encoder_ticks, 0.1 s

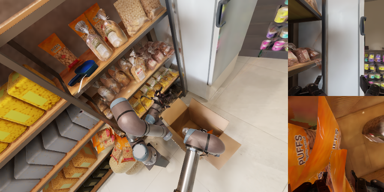R joints 111 -4 90 -181 -95 44, 502 48 231, 13 -6 -99, 39 92 0, 50. L joints 78 -74 146 -253 -63 181, 518 409 983, 97 26 0, 26 -97 0, 80. Camera 165 -101 1802, 18 60 -78, 67 -65 -35
3310,2000,3070,-15,967,2553,50,2935,1208,3707,-826,1329,4107,80

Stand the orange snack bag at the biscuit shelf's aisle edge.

3311,2002,3067,-13,967,2554,47,2935,1208,3707,-826,1329,4107,79
